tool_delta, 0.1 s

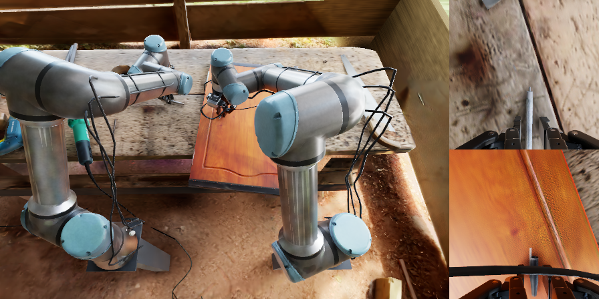R -5 912 675, 0 100 0, -89 0 46, 26. L -247 933 765, 0 100 0, 28 0 96, 26. Camera 945, 1 88 47, 100 -1 0

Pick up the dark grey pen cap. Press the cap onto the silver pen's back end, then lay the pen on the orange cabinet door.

R500500500500500500474 L500500500500500500474
